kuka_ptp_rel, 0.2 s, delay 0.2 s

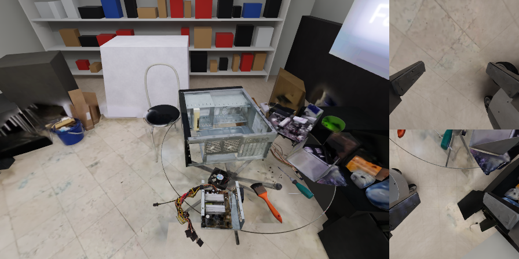R joints 119 29 -100 -99 125 45 -29, 656 -599 188, 17 19 -97, 71 -70 -1, 84. L joints 73 98 -94 -82 10 46 -16, 303 463 -331, 11 1 -99, -1 -100 -1, 84. Base. Camera 403 -1 658, 76 0 -65, 0 -100 0

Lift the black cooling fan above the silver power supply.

R: GRIP(83.6)
SET_base({forward 6.4, left 2.3, turn_left 0.00})
